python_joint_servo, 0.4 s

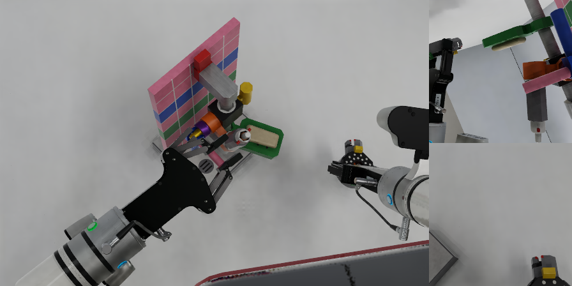R joints 2 102 -133 -107 3 65 67, 305 -199 78, 47 5 -88, -22 -96 -17, 54. L joints -12 -93 153 75 -21 46 192, 301 11 260, 51 -86 -1, 81 48 34, 20. Camera 100 55 831, 35 -6 -93, -16 -99 0
right.servo_j([0.037, 1.777, -2.322, -1.863, 0.061, 1.126, 1.174])
right.gripper.move(0.054)
left.servo_j([-0.211, -1.632, 2.672, 1.311, -0.367, 0.805, 3.359])
left.gripper.move(0.020)

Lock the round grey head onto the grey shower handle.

right.servo_j([0.034, 1.711, -2.249, -1.947, 0.221, 1.125, 1.176])
right.gripper.move(0.013)
left.gripper.move(0.021)
